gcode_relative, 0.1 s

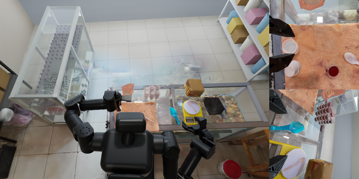R 260 -445 152, 75 30 -59, 37 -93 -1, 103. L 362 113 71, 1 -10 -100, -100 -1 0, 46. Camera -146 -36 1357, 47 2 -88, 5 -100 1

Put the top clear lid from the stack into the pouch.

T2 G91 G1 X6.8 Y0.1 Z14.9 A-4.2 B-1.3 C2.9 S40.9
